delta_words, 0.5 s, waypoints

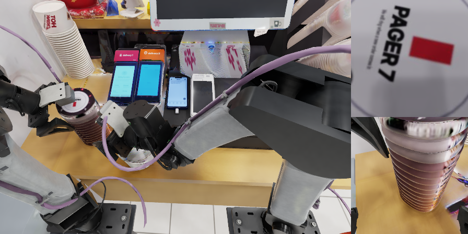R -201 434 292, -86 35 38, 40 0 92, 89. L -326 421 344, 43 85 29, 34 15 -93, 90. Camera 561, -2 79 62, 100 2 0

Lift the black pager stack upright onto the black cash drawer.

R left 6 away 1 tipaway 0 L right 16 down 3 near 34 tipnear 8 ccw 2 tipright 4 close 10
